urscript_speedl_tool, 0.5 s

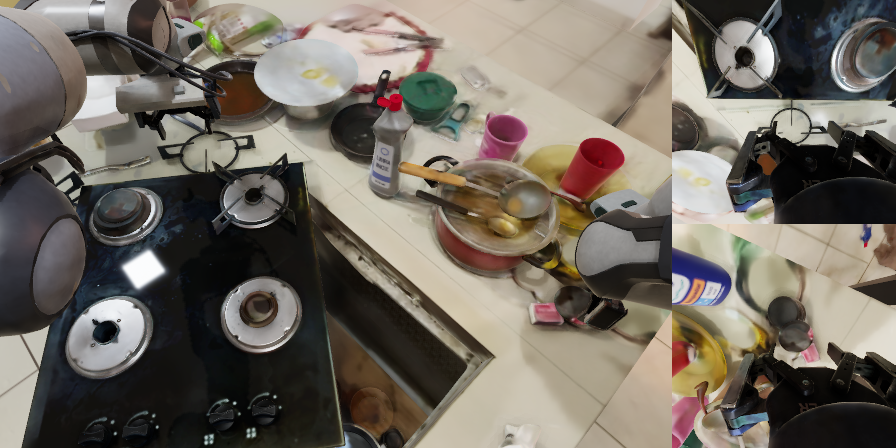R 428 684 300, 1 100 2, -42 2 -91, 88. L -293 612 614, 0 100 0, -99 0 -17, 87. Camera 748, 0 84 55, 100 0 0

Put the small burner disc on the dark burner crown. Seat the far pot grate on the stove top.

speedl(in_tool([0.000, 0.000, -0.001, 0.00, 0.00, -0.01]), a=5) # right
rq_move(0) # right
speedl(in_tool([0.000, 0.000, 0.000, 0.00, 0.00, 0.00]), a=5) # left
rq_move(4) # left
